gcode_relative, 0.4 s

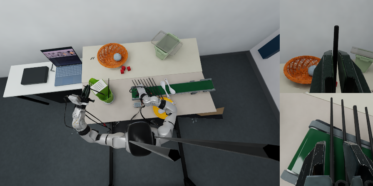R 354 -17 112, 72 28 -64, 36 -93 -1, 21. L 324 279 367, 90 -39 19, -42 -90 15, 6. Camera 53 -4 987, 30 -2 -95, -12 -99 -1

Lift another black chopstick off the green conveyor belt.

T1 G91 G1 X6.8 Y4.0 Z-10.1 A0.1 B0.2 C0.2 S21.7
T2 G91 G1 X0.0 Y0.0 Z0.0 A0.0 B0.0 C0.0 S0.0
